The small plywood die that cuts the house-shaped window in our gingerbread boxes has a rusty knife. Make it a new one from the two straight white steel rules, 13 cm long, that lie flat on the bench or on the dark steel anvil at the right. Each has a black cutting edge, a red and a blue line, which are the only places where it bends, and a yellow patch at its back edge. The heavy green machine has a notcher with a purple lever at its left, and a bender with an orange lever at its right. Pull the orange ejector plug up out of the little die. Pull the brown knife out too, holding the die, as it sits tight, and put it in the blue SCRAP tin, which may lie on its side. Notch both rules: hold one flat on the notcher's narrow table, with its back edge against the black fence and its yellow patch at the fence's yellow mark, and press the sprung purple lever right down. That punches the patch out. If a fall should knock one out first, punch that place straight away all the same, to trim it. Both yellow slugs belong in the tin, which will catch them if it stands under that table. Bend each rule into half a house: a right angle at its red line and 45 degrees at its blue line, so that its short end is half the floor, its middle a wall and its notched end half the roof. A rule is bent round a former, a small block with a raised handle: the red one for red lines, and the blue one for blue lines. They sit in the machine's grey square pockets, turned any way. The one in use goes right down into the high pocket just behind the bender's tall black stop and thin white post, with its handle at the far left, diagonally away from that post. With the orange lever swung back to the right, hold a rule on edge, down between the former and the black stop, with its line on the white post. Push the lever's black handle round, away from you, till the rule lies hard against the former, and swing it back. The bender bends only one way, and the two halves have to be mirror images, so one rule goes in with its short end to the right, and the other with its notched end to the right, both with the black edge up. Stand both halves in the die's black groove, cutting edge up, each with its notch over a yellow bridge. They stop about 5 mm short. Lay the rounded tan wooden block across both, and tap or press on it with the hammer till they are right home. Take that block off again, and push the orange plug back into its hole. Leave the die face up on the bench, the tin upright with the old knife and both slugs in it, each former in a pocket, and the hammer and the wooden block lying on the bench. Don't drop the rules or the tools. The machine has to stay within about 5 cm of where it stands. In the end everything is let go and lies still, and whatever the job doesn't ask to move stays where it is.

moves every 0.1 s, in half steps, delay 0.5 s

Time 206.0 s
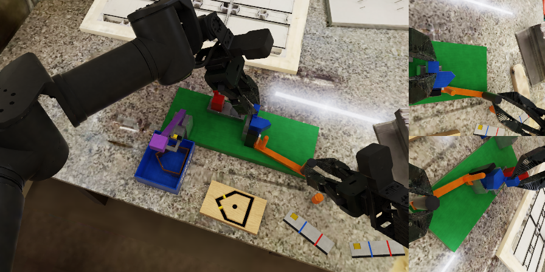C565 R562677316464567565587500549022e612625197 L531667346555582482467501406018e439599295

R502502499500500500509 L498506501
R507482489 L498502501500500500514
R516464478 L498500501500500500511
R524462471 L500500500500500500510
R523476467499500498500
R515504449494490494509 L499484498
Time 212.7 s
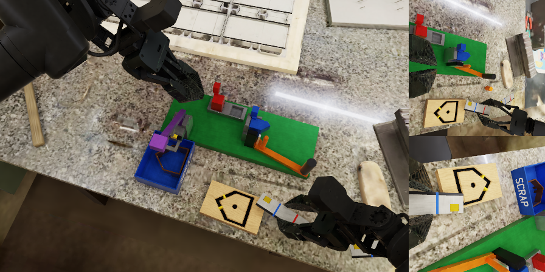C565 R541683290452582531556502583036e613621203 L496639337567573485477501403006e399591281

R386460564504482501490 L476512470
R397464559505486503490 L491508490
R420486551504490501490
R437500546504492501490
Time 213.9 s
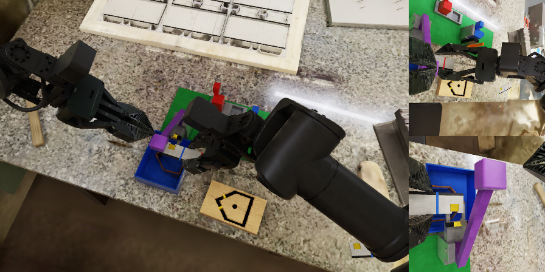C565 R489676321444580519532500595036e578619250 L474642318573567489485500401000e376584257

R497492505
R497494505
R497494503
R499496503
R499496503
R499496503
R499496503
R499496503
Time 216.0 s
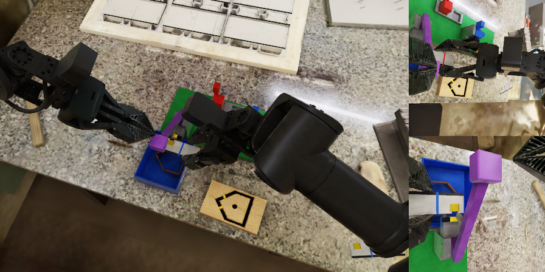C565 R488675324443580520532499595036e577617251 L474643318573567489485500401000e377585257

R504506501 L500508500
L500504500
hold
hold
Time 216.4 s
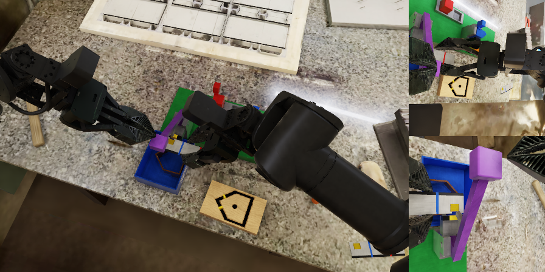C565 R489675325443580520532499595036e578616252 L474645318573567489485500401000e377585257

hold
L498514492
L496526487
L489538474
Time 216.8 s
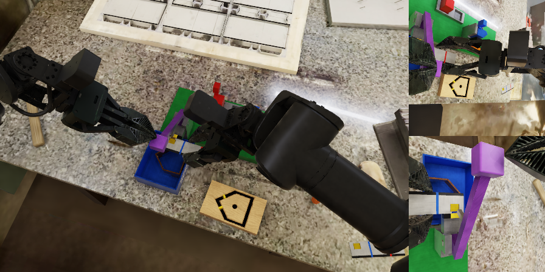C565 R489676325443580520532499595036e578616252 L474646318573567489485500401000e377585257

L485546467
L483550466
L484550470
L488542477
L490536482
L491532486
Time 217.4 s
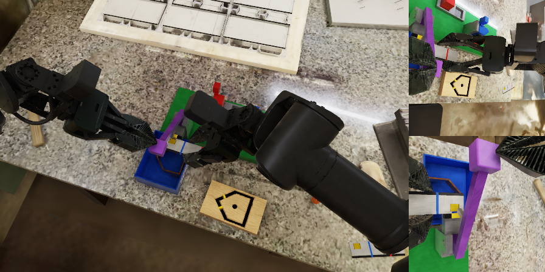C565 R489676325444580519532499595036e578616252 L474650315574566489485501401000e376585256

L489532487
L489540487
L491530490
L492520496
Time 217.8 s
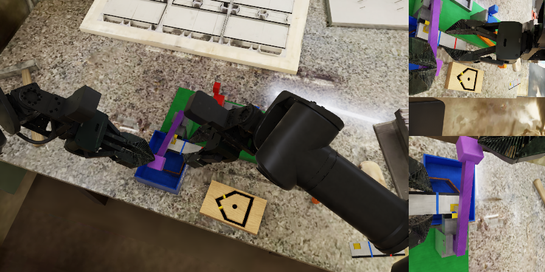C565 R489676325444580520532499595036e578616252 L472658310574566489485500401000e375585253

L493510498
L499482511
L502460518
L509438533
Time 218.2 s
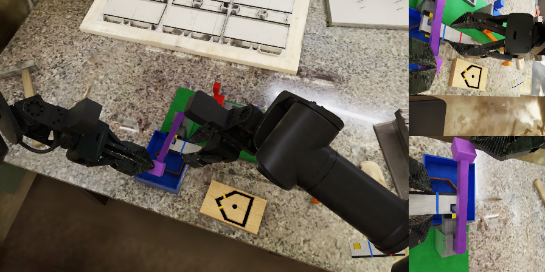C565 R489676325444580520532499595036e578616252 L472663308574567489484500401000e375585253

L512430542
L513432546
L514438548
L509450533
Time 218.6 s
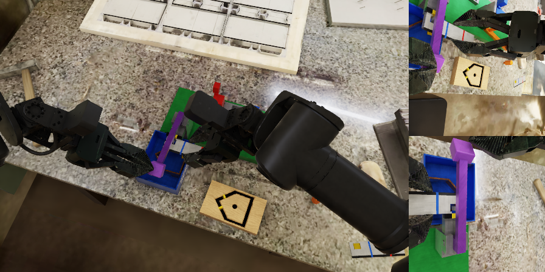C565 R489676325444580520532499595036e578616252 L471663308573567488485499401000e375585253

L504456518
L500474506
L501484504
L501494497
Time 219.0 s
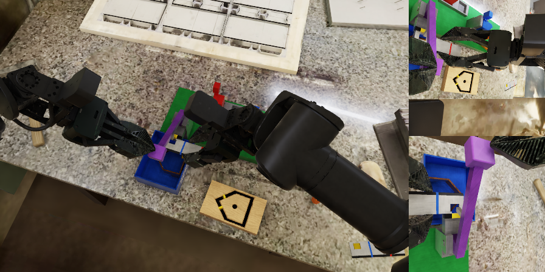C565 R489676325444580520532499595036e578616252 L474650314573567488484499401000e376585255

L502496499
L502496499
hold
hold
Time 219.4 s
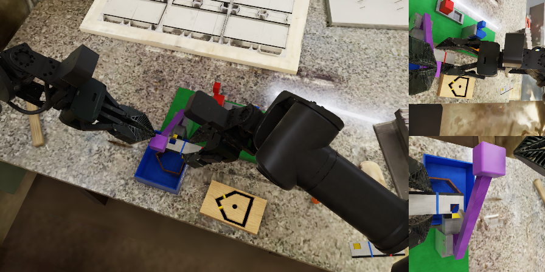C565 R489676325444580520532499595036e578616252 L474644318573567489485500401000e377585257

hold
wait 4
R500490487
R500482475
R510474461
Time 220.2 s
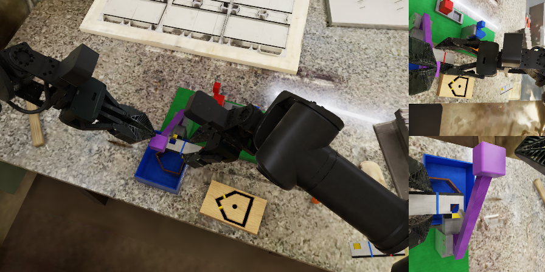C565 R489676325444580520532499595036e578616252 L474644318573567489485500401000e377585257

R524472452
R533478466499506504490
R528482482500512513490
R537484486501524523490
R548482486502534531490
R560482485501538535490
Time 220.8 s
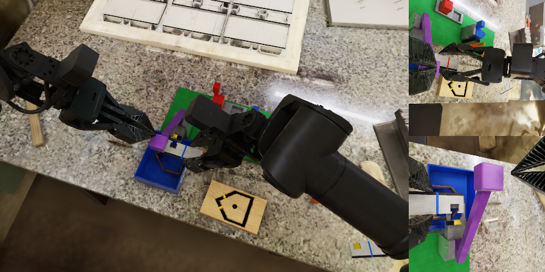C565 R491672320444580520532499595036e582617250 L474643318573567489485500401000e377585257

R561482486502538537490
R563482488502540537490
R563484486502540537490e521546377
R556484486502538537490e511538379 L511494494496490493514
